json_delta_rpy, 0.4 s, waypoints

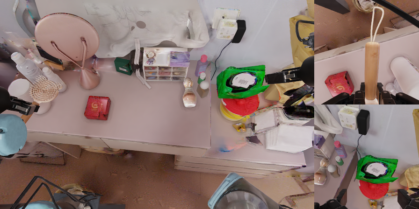R 429 -324 260, 48 13 -87, 26 -97 0, 87. L 324 439 197, 29 -10 -95, 34 94 0, 23. Camera 74 4 771, 43 5 -90, 6 -100 -3

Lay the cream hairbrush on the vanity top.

{"right": {"position": {"x": -0.2, "y": 0.0, "z": 0.5}, "rotation": {"roll": 0.0, "pitch": -0.1, "yaw": 0.0}}, "left": {"position": {"x": 29.2, "y": -158.6, "z": -60.0}, "rotation": {"roll": -0.1, "pitch": 0.0, "yaw": -14.1}, "grip": 0.00}}
